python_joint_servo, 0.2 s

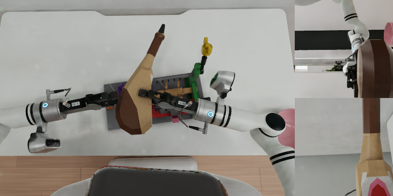R joints 0 111 -107 -78 121 65 -19, 280 17 276, 26 96 0, 0 0 -100, 50. L joints -8 -102 91 53 -126 -94 -155, 275 99 278, 18 -98 0, 0 0 -100, 58. Camera 145 3 861, 22 1 -98, -2 -100 -2
right.servo_j([-0.002, 1.945, -1.859, -1.366, 2.116, 1.141, -0.324])
right.gripper.move(0.050)
left.servo_j([-0.146, -1.783, 1.587, 0.921, -2.192, -1.647, -2.713])
left.gripper.move(0.058)

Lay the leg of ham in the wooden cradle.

right.gripper.move(0.009)
left.servo_j([-0.146, -1.767, 1.580, 0.900, -2.198, -1.668, -2.705])
left.gripper.move(0.059)
